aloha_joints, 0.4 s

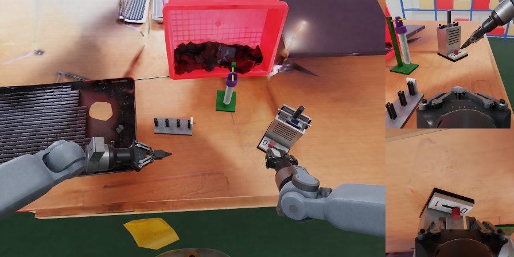R joints 49 28 -121 127 -65 -21 -53, 455 -301 70, 69 -13 -71, 19 98 0, 35. L joints -24 -29 88 -98 -65 -13 33, 441 52 114, 15 -90 -41, -99 -17 0, 0. Camera 155 0 901, 43 -3 -90, -5 -100 1
[-0.416, -0.511, 1.538, -1.705, -1.137, -0.234, 0.578, 0.00, 0.855, 0.493, -2.114, 2.215, -1.128, -0.372, -0.918, 0.34]

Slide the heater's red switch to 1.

[-0.416, -0.511, 1.538, -1.705, -1.137, -0.234, 0.578, 0.00, 0.783, 0.553, -2.076, 2.117, -1.096, -0.391, -0.864, 0.35]
